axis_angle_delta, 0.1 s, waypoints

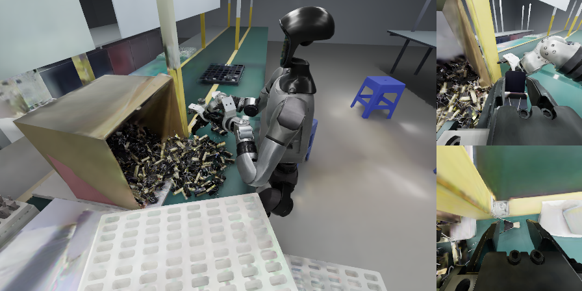R 392 -161 35, 62 -5 -78, -9 -100 -1, 46. L 259 -50 183, 71 -69 -15, -70 -71 -6, 33. Camera 87 655 586, 17 -77 -61, -98 -22 0

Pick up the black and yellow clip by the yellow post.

right position: 0.2 0.5 0.3; rotation: -0.43 -0.53 0.73 1.1; gripper: 0.0
left position: 2.5 1.9 2.0; rotation: -0.74 -0.27 0.62 15.9; gripper: 0.0
